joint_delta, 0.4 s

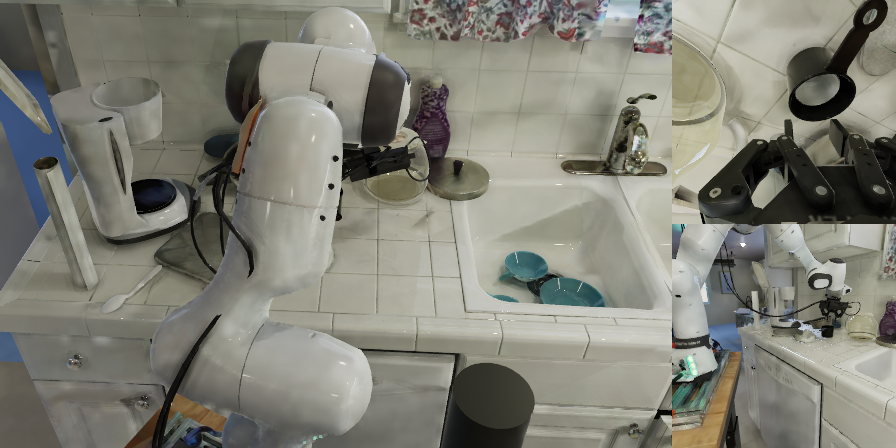R joints 11 32 8 -103 36 149 -70, 671 274 289, 18 46 -87, -86 50 9, 43. Camera -381 -305 1095, 69 37 -62, 48 -88 0

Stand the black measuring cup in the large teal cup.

R635561350662291291825492
